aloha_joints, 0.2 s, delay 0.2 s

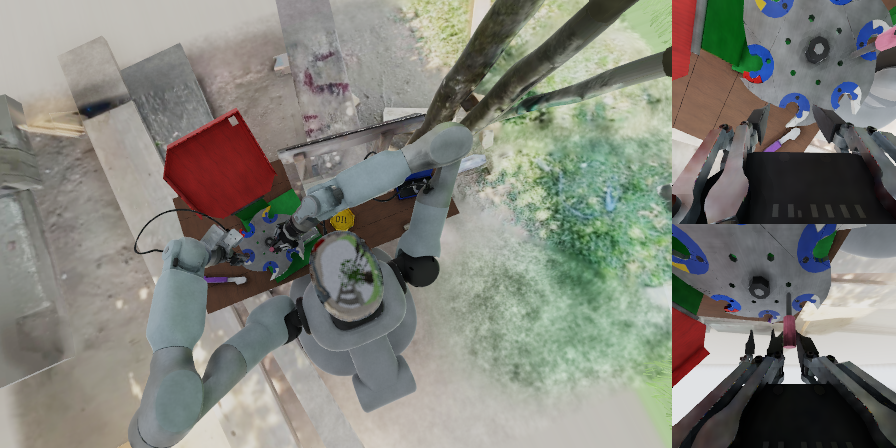R joints -113 -64 103 125 -73 26 11, 217 185 629, -13 69 -71, -98 -19 0, 16. L joints 45 59 -10 -129 -82 23 51, 260 295 588, 6 -20 -98, -87 -49 5, 58. Camera 51 23 1626, 17 -7 -98, -37 -93 0
[0.792, 1.037, -0.168, -2.257, -1.436, 0.403, 0.899, 0.63, -1.964, -1.114, 1.791, 2.188, -1.269, 0.462, 0.194, 0.17]

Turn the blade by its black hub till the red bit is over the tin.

[0.838, 1.212, -0.303, -2.338, -1.819, 0.514, 0.710, 0.64, -1.880, -0.954, 1.729, 2.232, -1.336, 0.472, 0.344, 0.00]
